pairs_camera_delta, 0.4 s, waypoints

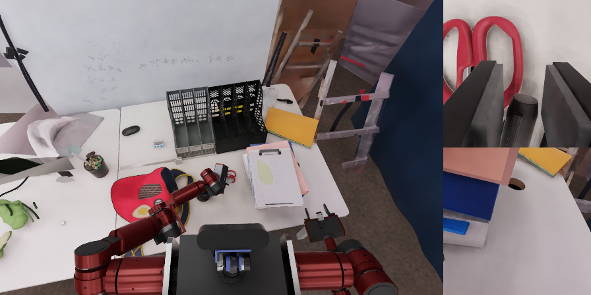R 453 300 1178, -3 -60 80, 95 -27 -17, 78. L 27 192 1382, 35 26 90, -19 96 -21, 18. Camera 1311, 1 -54 -84

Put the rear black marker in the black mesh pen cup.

L: position x=-3 y=-75 z=-80 rotation rx=-1.3 ry=+7.3 rz=-22.3 grip=-12
